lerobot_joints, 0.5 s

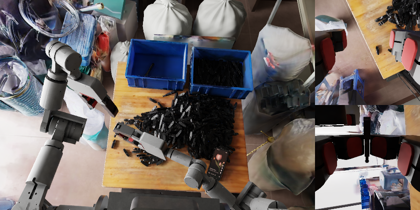R joints -82 94 38 -99 -149 -30 -117, 410 252 142, 38 91 -18, -7 -16 -98, 2. L joints -165 -93 110 -62 -39 131 -12, 497 314 190, -4 -17 -99, -43 -89 17, 106. Camera 41 17 1291, 41 3 -91, 6 -100 0
{"right_j1.pos": -81.9, "right_j2.pos": 94.4, "right_j3.pos": 37.9, "right_j4.pos": -98.8, "right_j5.pos": -148.7, "right_j6.pos": -30.4, "right_j7.pos": -116.7, "right_grip.pos": 2, "left_j1.pos": -165.4, "left_j2.pos": -92.7, "left_j3.pos": 110.1, "left_j4.pos": -62.2, "left_j5.pos": -38.8, "left_j6.pos": 130.7, "left_j7.pos": -12.1, "left_grip.pos": 100}

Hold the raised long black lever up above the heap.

{"right_j1.pos": -76.4, "right_j2.pos": 88.7, "right_j3.pos": 39.5, "right_j4.pos": -99.8, "right_j5.pos": -140.8, "right_j6.pos": -30.5, "right_j7.pos": -116.7, "right_grip.pos": 0, "left_j1.pos": -165.4, "left_j2.pos": -91.6, "left_j3.pos": 109.4, "left_j4.pos": -62.5, "left_j5.pos": -38.9, "left_j6.pos": 132.0, "left_j7.pos": -3.8, "left_grip.pos": 100}
